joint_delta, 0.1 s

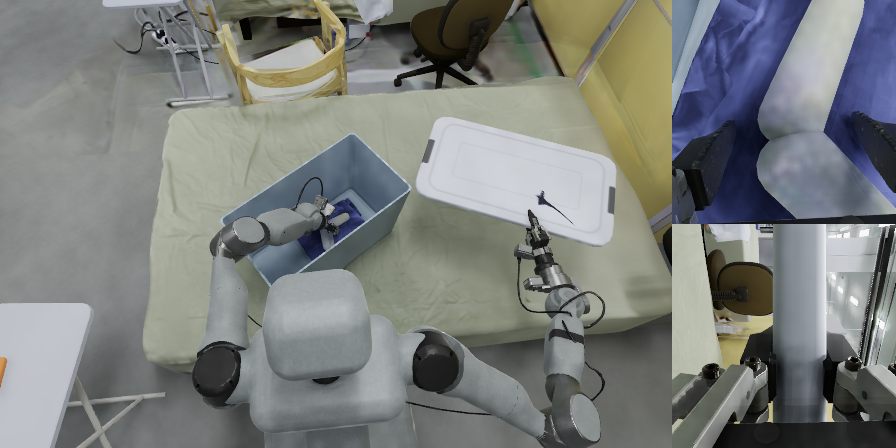R joints -112 35 68 81 -31 29 22, 431 -659 388, 100 -2 0, 0 0 100, 22. L joints 165 89 -73 -48 -122 22 -5, 622 -36 53, 30 -23 -93, -58 -82 2, 74. Camera -127 -26 1530, 46 -3 -89, -9 -100 -2

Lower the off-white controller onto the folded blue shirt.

R500500500500500500500478 L458480492443485507476500
